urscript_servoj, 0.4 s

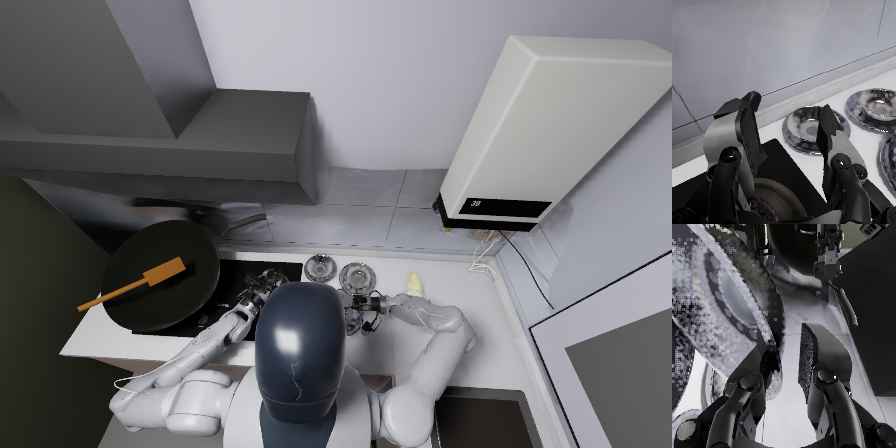R joints -169 49 122 -79 -76 53 -59, 393 -99 151, 0 100 -2, 0 2 100, 18. L joints 86 -32 -64 -119 45 9 14, 459 182 239, 86 -50 8, -50 -87 -5, 41. Camera -49 -66 1205, 64 2 -77, 5 -100 2
servoj([-2.9552, 0.8505, 2.1352, -1.3847, -1.3222, 0.9187, -1.0267]) # right
rq_move(216) # right
servoj([1.5084, -0.5652, -1.1093, -2.0729, 0.7896, 0.1501, 0.2449]) # left
rq_move(169) # left

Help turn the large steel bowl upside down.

servoj([-2.8998, 0.8123, 2.0740, -1.3808, -1.4374, 0.8598, -0.9801]) # right
rq_move(172) # right
rq_move(167) # left
